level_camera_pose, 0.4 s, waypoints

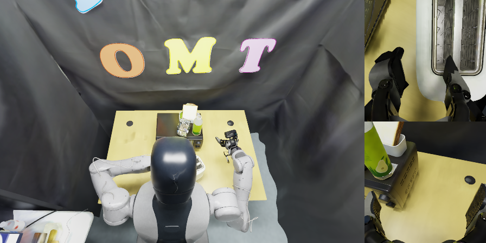R 308 1086 591, -29 27 92, 95 -1 30, 121. L 17 1216 438, 54 79 29, 48 0 -88, 50. Camera 1418, 2 84 54, 100 -3 0
R577771398471527592595499530121 L504804360554579529548500412050

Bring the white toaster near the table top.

L511814364554579529547500412051
